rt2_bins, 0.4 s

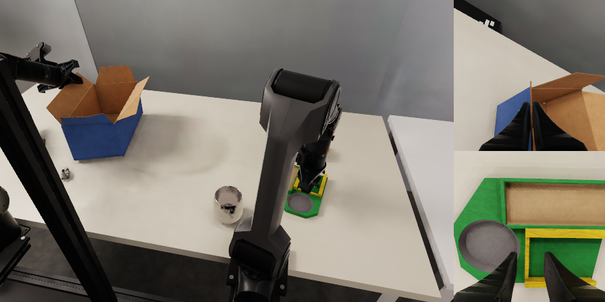R 291 -394 37, 1 -1 -100, 97 -22 1, 28. L 465 336 170, 79 -26 -56, 12 -82 55, 3. Camera -316 -294 630, 75 15 -64, 20 -98 1

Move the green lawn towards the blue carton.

0 128 128 122 128 128 128 184 128 128 128 128 128 128 255
